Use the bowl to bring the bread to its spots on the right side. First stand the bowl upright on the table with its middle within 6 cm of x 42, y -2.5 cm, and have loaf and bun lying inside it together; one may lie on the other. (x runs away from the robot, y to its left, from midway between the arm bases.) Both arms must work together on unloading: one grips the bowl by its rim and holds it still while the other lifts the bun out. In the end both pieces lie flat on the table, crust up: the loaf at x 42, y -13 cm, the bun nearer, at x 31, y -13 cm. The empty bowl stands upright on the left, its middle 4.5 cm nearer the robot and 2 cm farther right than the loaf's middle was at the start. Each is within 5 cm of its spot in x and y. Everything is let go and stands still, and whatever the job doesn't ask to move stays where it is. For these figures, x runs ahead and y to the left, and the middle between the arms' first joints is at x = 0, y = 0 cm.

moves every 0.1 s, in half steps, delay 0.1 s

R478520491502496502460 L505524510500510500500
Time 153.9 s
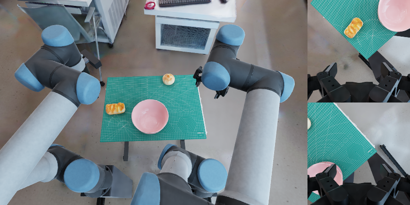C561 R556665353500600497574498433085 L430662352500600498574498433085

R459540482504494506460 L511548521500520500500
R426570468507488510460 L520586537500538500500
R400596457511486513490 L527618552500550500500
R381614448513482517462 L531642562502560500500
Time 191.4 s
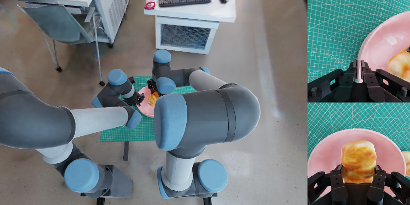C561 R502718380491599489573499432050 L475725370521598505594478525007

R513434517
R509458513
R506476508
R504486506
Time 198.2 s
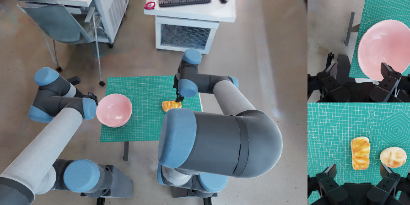C561 R528710377486599499508500400085 L416702353521598506594478525085

hold
hold
hold
hold
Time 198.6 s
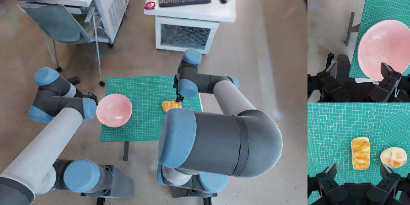C561 R528711378486599499508500400085 L416702353521598506594478525085

hold
hold
hold
hold
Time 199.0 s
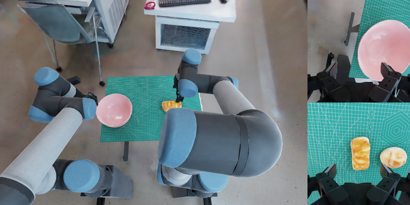C561 R528711377486599499508500400085 L416702353521598506594478525085

done
